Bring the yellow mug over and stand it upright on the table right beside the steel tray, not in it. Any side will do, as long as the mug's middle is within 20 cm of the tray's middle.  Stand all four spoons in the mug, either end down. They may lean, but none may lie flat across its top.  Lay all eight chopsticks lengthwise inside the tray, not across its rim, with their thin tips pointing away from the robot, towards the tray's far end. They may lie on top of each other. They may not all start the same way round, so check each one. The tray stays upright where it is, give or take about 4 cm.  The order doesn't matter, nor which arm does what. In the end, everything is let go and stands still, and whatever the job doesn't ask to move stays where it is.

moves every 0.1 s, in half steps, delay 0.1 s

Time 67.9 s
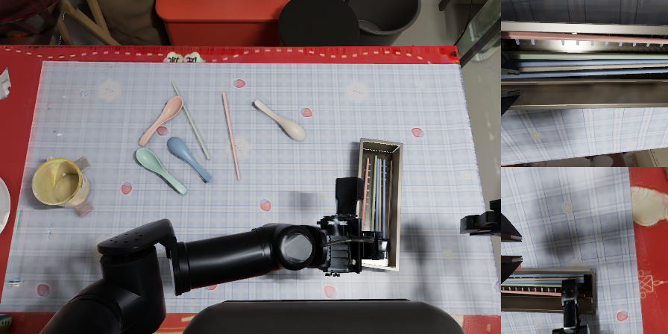C573 R602686279475597504404474515015e642586219 L575720274565576507576436488016e461650251

hold
hold
hold
hold
L496490500
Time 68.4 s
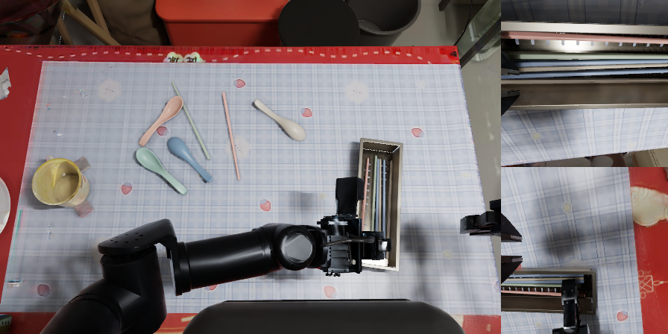C573 R602686279475597504404474515015e642586219 L575720274565576507576436488016e460650251

L494482500
L484460501
L476444505
L457440519498496504508
L440444532495496510508
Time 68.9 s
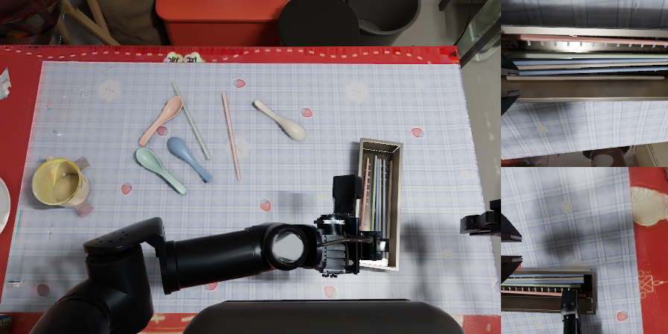C573 R602686279475597504404474515015e642586219 L569712274562578506578438489018e454649252

L414462559495494516505
L397476576495492522500
L384492591494488528500
L384496593494488528500
L382504593494488530500
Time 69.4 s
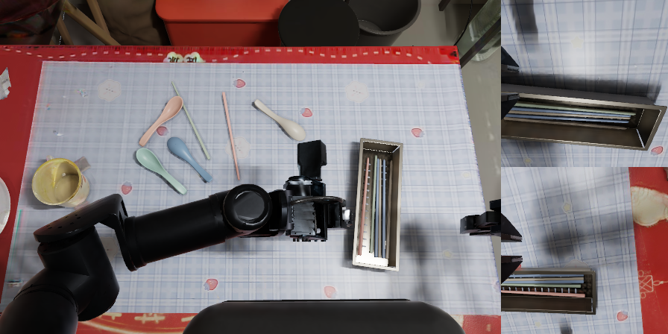C573 R602686279475597504404474515015e642586219 L544708289544590504590456498023e442644259

L380510595494488530500
L382514593494488530500
L380518595496486530500
L380520593496486530500
L380524591496488530500
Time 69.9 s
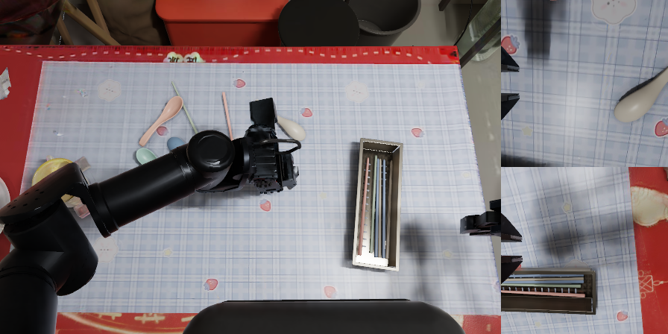C573 R602686279475597504404474515015e642586219 L514713310518598501598482509023e437636267

L393524582496488528500
L408522570499490524500
L439516546499494516500
L460510532499496510500
L485504515
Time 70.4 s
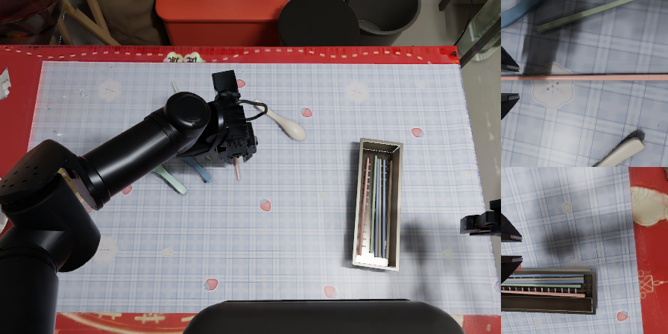C573 R602686279475597504404474515015e642586219 L495718324501600500599499516023e440631272

L496498508
hold
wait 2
L500506502
L500514502
L500528500
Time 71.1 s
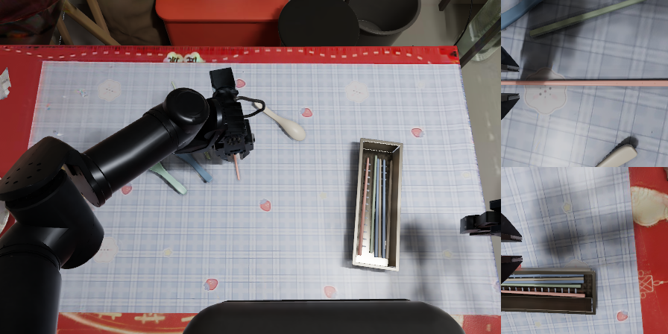C573 R602686279475597504404474515015e642586219 L494719326500600500599500517023e441630273

L500534500
L500534498
L498528500
L498520500
L498512500
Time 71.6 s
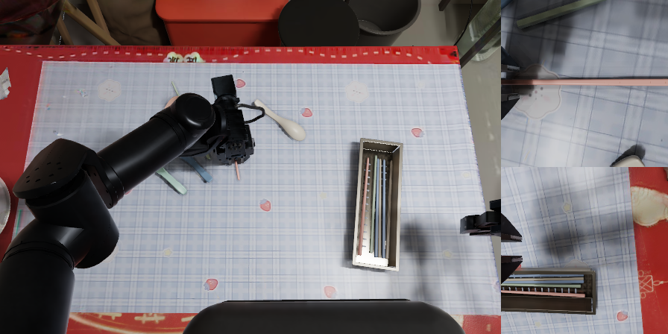C573 R602686279475597504404474515015e642586219 L494727326500600500599500517023e446631273

L500506500500500502477
L500502500500500502477
L500500500500500500487
hold
hold
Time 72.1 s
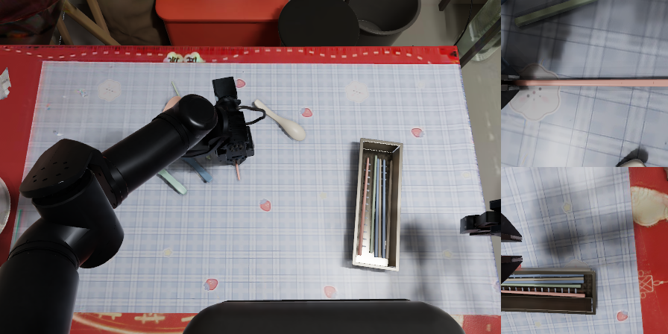C573 R602686279475597504404474515015e642586219 L494727326499600499599501517005e446631273

hold
L498486502
L500472502
L502446502
L504426502
L504436504
L504454504
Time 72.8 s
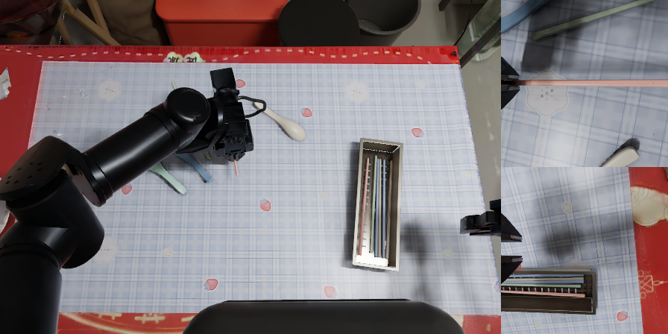C573 R602686279475597504404474515015e642586219 L494715326499600499599501516005e441630273

L502476502
L502490502
hold
hold
hold
R488500505502504502519 L504494494498506496496
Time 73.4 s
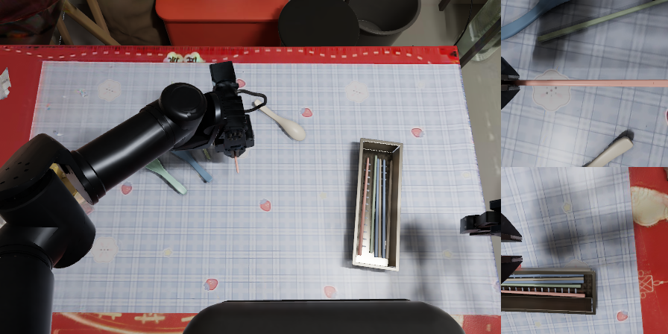C573 R602686279475597504404474515015e642586219 L494712326499600499599501516005e438629274

R473502512506508506519 L509490487496512494496
R441504522509512515513 L520480473491528485496
R416508529513518521500 L531472460487542477496
R390512537516522527500 L535470452488552471496
R374516536516524531500 L541472444486558465496
